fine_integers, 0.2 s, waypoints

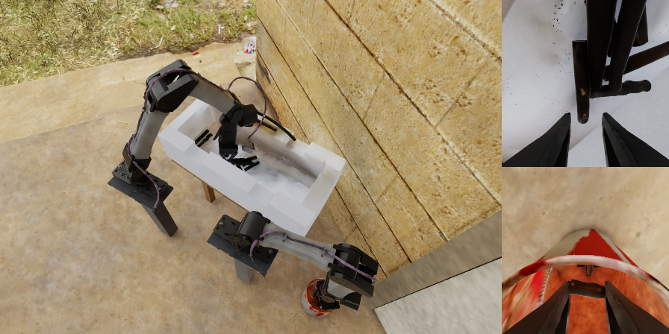R 55 -542 105, 8 -10 -99, -82 -57 -1, 32. L 255 21 423, -28 -4 -96, -78 -58 24, 30. Camera -252 -374 1401, 45 26 -85, 50 -87 0
5508,-54179,10458,27328,-14264,1783,3215,25516,2137,42327,26378,-13479,-3452,3029

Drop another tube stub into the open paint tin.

5489,-53947,9634,27341,-14294,1730,3020,25321,2243,41337,26420,-13447,-3328,3004
